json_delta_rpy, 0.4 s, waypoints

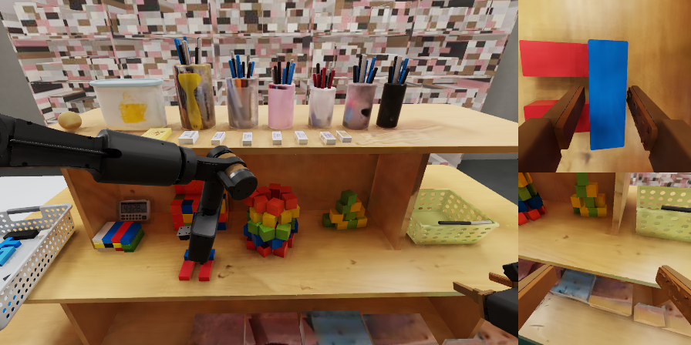R 437 -376 110, 85 24 -47, 26 -96 0, 72. L 579 159 35, 13 28 -95, 99 2 14, 29. Base. Camera 132 -3 482, 89 3 -45, 3 -100 -1

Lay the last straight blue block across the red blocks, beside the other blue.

{"right": {"position": {"x": 0.2, "y": 0.2, "z": 0.1}, "rotation": {"roll": 0.0, "pitch": -0.1, "yaw": 0.0}}, "left": {"position": {"x": -2.9, "y": 2.6, "z": 2.2}, "rotation": {"roll": 0.3, "pitch": 0.4, "yaw": 0.1}, "grip": 0.49}}
